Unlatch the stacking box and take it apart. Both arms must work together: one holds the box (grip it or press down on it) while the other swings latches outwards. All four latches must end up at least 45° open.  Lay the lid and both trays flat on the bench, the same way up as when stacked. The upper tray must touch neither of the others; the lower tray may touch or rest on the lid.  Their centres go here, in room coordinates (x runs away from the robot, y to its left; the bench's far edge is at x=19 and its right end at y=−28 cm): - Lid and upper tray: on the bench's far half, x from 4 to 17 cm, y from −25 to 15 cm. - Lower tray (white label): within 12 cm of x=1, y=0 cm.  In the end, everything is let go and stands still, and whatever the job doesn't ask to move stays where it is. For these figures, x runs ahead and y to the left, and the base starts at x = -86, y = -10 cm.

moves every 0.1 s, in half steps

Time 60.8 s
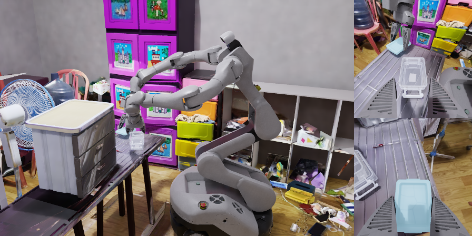C520 R409708752477591464416501555095e503605805 L437685697492574567599500511086e514593603 E500536

R500534498e504528490 L495492522
R502530500e504526492 L495492520
R510526498 L495494514
R506518498 L498494508
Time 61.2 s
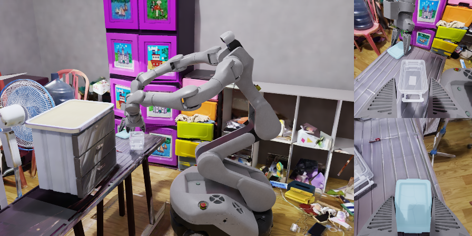C520 R409713752477591465416501555095e504608803 L437684699492574567599500511086e513593605 E500536

R500506496 L498494504
R498504498 L498494502
R500504500 L496496502
R500504500 L496496502
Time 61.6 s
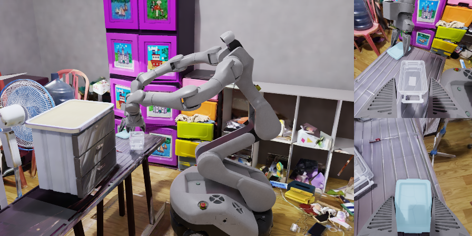C520 R409713752477591464417501555095e504609803 L437684700493574567599500511086e513593605 E500536

R500504500 L496496502
R500504502 L496494502
R500504502 L496494502
R500504500 L498496500
R500504500 L498498500
R500504502
R500504502
R500504500
R500504500
R500504502500500502520 L513504515494500500495
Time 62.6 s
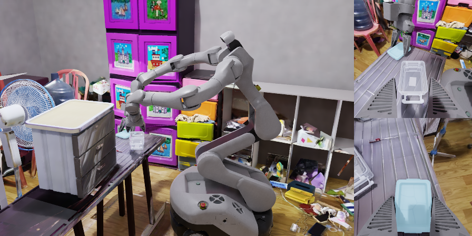C520 R409713752477591464417501555098e504609803 L437684701492575566599500511085e513593605 E500536

R500504502500500502520 L531510529488500500495
R500504502500500500513 L543516538484502499490
L543522540484502497490
R502480502 L527530535486502499490
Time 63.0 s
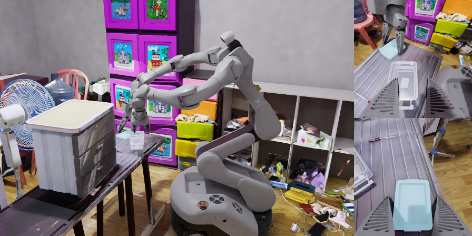C520 R410713752477590464417500555113e505608805 L445688707494581559599500511070e511592607 E500536

R504460504 L513536529490502500490
R505430518496500504500 L505534520494502500490
R511410526490500508500 L500532512496500500490
R518412547481502513500 L498528506496500500490
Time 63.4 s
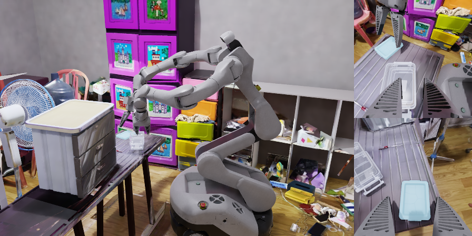C520 R413701755475588459416501554113e510604813 L445693711494583555599501510053e508594610 E500536

R522420557475502517500 L502526504498500500490
R524436557475502517500 L504518502498500500492
R528450547477502513500 L504512500
R523464535484502509500 L504510500
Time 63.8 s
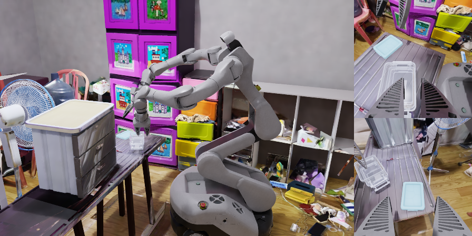C520 R417688764465577447416500555113e525601827 L445695712494583555599501510043e508595611 E500536

R517474527488502508500 L502508498
R510486512494500504500 L502508498500500500495
R504496504 L502508498500500500495
L502508498500500500490
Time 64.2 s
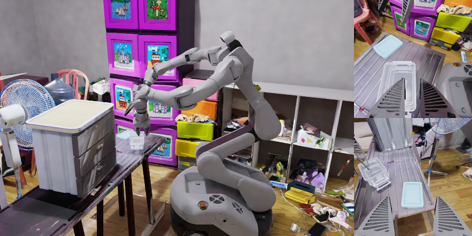C520 R418686766463574444417500555113e530600830 L445695712494583555599501510036e508595611 E500536

L502508498500500500490
L502508498500500500490
L502506500500500500490
L502502500500500500490
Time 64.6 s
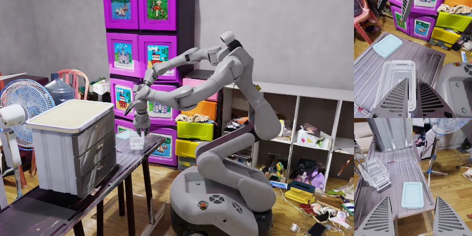C520 R418686766463574444417500555113e530600830 L445696711494583555599501510018e508595611 E500536

L502502500500502500490
L500502500500500500492
L500502500498500498494
L500502500498500498495
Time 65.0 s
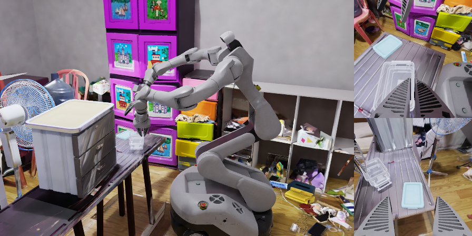C520 R418686766463574444416500555113e530600830 L445696712494583555599501510009e508595611 E500536

L502502498500500498495
L502502496500500500495
L500502496498500500505
hold
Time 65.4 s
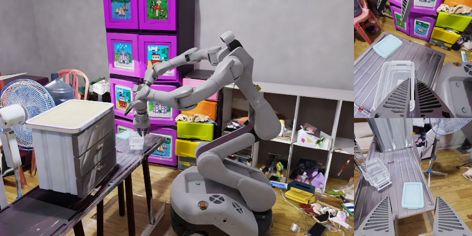C520 R418686766463574444416500555113e530600830 L445696711494583555599501510009e508595611 E500536

hold
hold
hold
L502482500
L500462500
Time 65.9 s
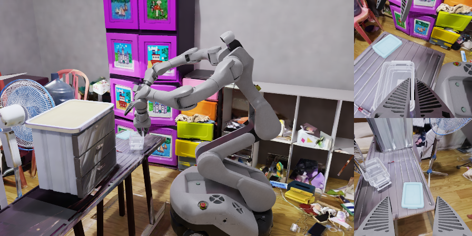C520 R418686766463574444416500555113e530600830 L446694711494584554599501510009e508595612 E500536

L474450511500488500500
L445452522502478500500
L433474531500472500500
L429490531500470500500
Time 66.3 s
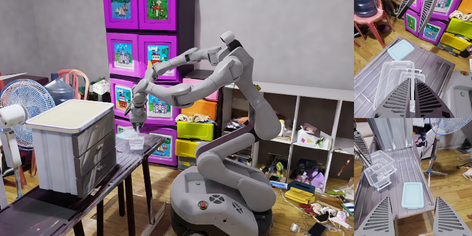C520 R418686766463574444416500555113e530600830 L434687715484583553597502526009e505594616 E500536

L433500535500470498500
L439508534500468496500
L441508536500470496500
L443510538500470496500
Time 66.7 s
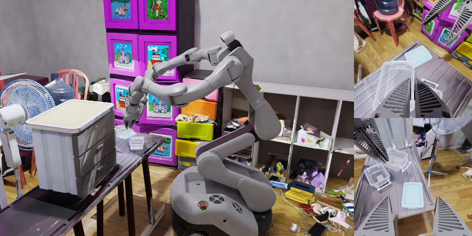C520 R418686766463574444416500555113e530600830 L419687720473583548588502547009e500597626 E500536

L447508538500472498500e482524563
L453508536502474498500
L457516532500476496500
L459518530500478496500
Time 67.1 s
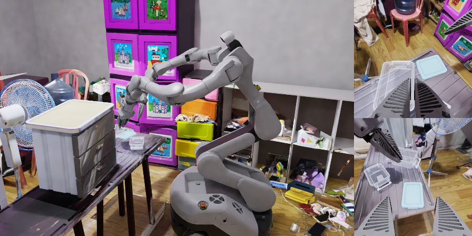C520 R418686766463574444416500555113e530600830 L407688725464583542577502563009e497600638 E500536

L471530529502484498500
L477542523502488498500
L489552514500492498500e497506536
L498550510
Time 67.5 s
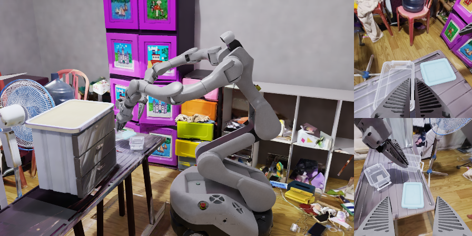C520 R418686766463574444416500555113e530600830 L403696729461584539572501569009e496602646 E500536

L500538506
L500536504
L504534504
L504528504
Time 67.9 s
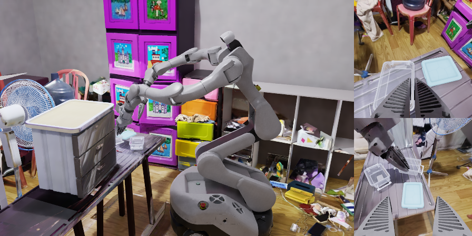C520 R418686766463574444416500555113e530600830 L402702729461583539572501570009e496603648 E500536

L504522504
L504518504
L506510504
L506506504
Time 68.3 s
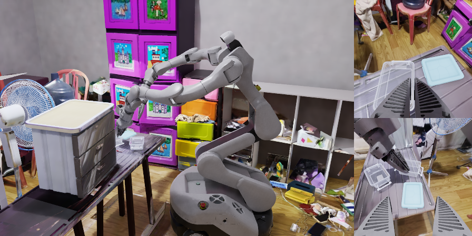C520 R418686766463574444416500555113e530600830 L402704729461583539572501570009e496604649 E500536

L504504504
L502502502
hold
L502502502
L502502502
L502502502
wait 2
L502502502500500500534
L502502502500500500534
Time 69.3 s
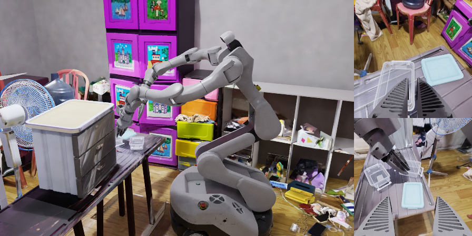C520 R418686766463574444416500555113e530600830 L402705729461583539572501569030e496604649 E500536

L502502500500500500521
hold
hold
hold
hold
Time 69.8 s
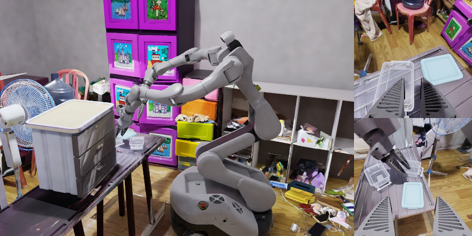C520 R418686766463574444416500555114e530600830 L403705729461583539572501569041e497604648 E500536

L504478494
L510456490
L523430475506500504500
L534416461512500510500
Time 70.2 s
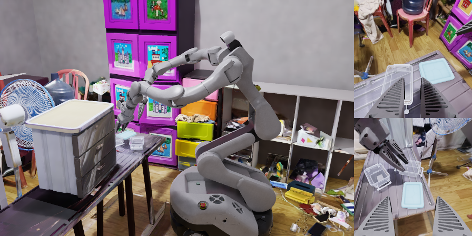C520 R418686766463574444416500555114e530600830 L405692727459581542572500569041e499606639 E500536

L542432448514500513500
L546450448514500513500
L540466459512500510500
L531480469508500508500
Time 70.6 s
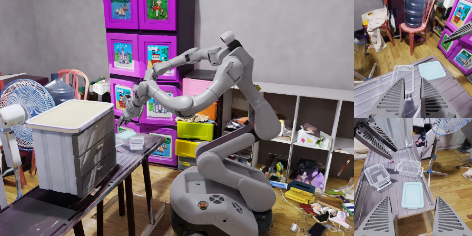C520 R418686766463574444416500555114e530600830 L412681719452573549572501569041e509613620 E500536

L517492487e519498467
L506500496e503490486
L494492496
L490486500
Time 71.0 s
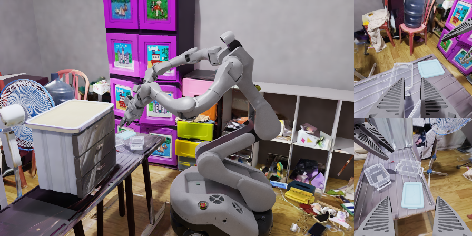C520 R418686766463574444416500555114e530600830 L415682718452572550572500569041e511613617 E500536

L492488502
L492488502
L492488502
L492488502
L494488502
L494488502
L496492502
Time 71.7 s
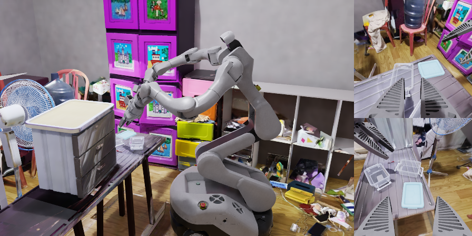C520 R418686766463574444416500555114e530600830 L414681718451572550572501570041e511613616 E500536

L496494502
L496494502
L496494502
L496496502
L498496502
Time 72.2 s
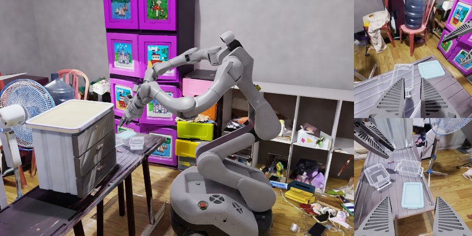C520 R418686766463574444416500555114e530600830 L414681718451572550572501570041e511613616 E500536

hold
hold
hold
hold
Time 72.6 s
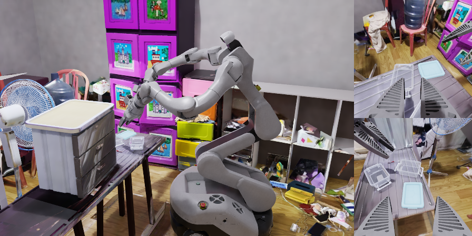C520 R418686766463574444416500555114e530600830 L414681718451572550572501570041e511613616 E500536

hold
hold
hold
hold
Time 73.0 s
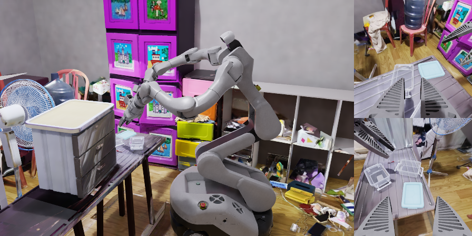C520 R418686766463574444416500555114e530600830 L414680718451572550572501570041e511613616 E500536

hold
hold
hold
hold
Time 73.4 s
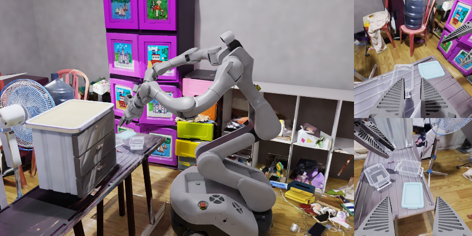C520 R418686766463574444416500555114e530600830 L414680718451572550572501569041e511613617 E500536

done
